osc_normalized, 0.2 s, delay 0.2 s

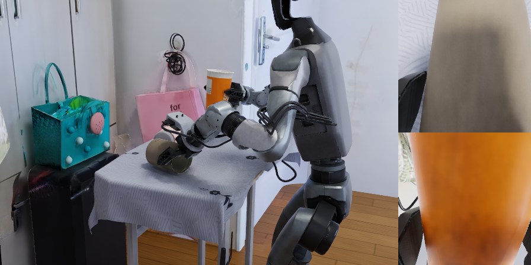R 277 -90 176, 24 94 24, -97 25 -4, 71. L 289 167 33, 71 -23 -66, -30 -95 0, 80. Camera -270 1193 431, 41 -87 -27, -90 -43 1

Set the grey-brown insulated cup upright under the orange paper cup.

[-0.003, -0.003, -0.024, -0.029, 0.030, 0.018, -0.68, 0.006, -0.003, -0.005, 0.000, 0.000, 0.000, -1.00]
